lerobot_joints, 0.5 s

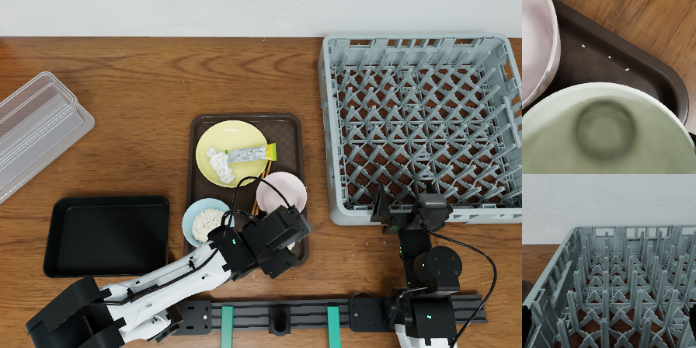R joints 0 1 1 -4 -1 0, 242 -253 186, 100 0 -6, 0 -100 0, 95. L joints -59 76 39 -26 0 1, 157 1 75, 24 -38 -89, -85 -52 -1, 79. Camera 9 46 907, 35 -1 -94, -1 -100 0
{"right_j1.pos": 0.2, "right_j2.pos": 0.6, "right_j3.pos": 0.7, "right_j4.pos": -3.7, "right_j5.pos": -0.7, "right_j6.pos": 0.4, "right_grip.pos": 100, "left_j1.pos": -58.6, "left_j2.pos": 76.1, "left_j3.pos": 38.8, "left_j4.pos": -26.2, "left_j5.pos": 0.3, "left_j6.pos": 0.6, "left_grip.pos": 83}

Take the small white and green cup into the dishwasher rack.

{"right_j1.pos": -4.4, "right_j2.pos": 17.9, "right_j3.pos": 4.0, "right_j4.pos": 7.9, "right_j5.pos": -21.5, "right_j6.pos": 20.4, "right_grip.pos": 100, "left_j1.pos": -58.2, "left_j2.pos": 67.6, "left_j3.pos": 38.3, "left_j4.pos": -26.3, "left_j5.pos": 0.5, "left_j6.pos": -0.2, "left_grip.pos": 67}
